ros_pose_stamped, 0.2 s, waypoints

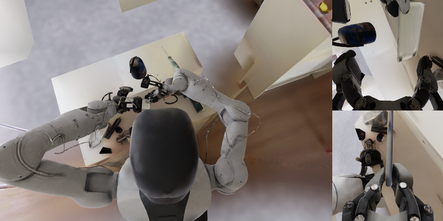R 420 67 182, -19 78 -60, 85 -18 -50, 11. L 405 153 283, 54 -37 -76, -77 15 -62, 103. Camera 43 -19 1200, 29 -2 -96, -8 -100 -1
right_pose: {position: {x: 0.4201, y: 0.0668, z: 0.1824}, orientation: {x: -0.756, y: -0.479, z: -0.143, w: 0.422}}
right_gripper: {position: 0.0108}
left_pose: {position: {x: 0.4051, y: 0.1528, z: 0.2831}, orientation: {x: -0.563, y: 0.749, z: -0.331, w: 0.108}}
left_gripper: {position: 0.1029}

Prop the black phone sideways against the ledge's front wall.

right_pose: {position: {x: 0.4119, y: 0.0726, z: 0.1562}, orientation: {x: -0.722, y: -0.533, z: -0.172, w: 0.406}}
right_gripper: {position: 0.0000}
left_pose: {position: {x: 0.4053, y: 0.1529, z: 0.2831}, orientation: {x: -0.564, y: 0.748, z: -0.332, w: 0.109}}
left_gripper: {position: 0.1038}
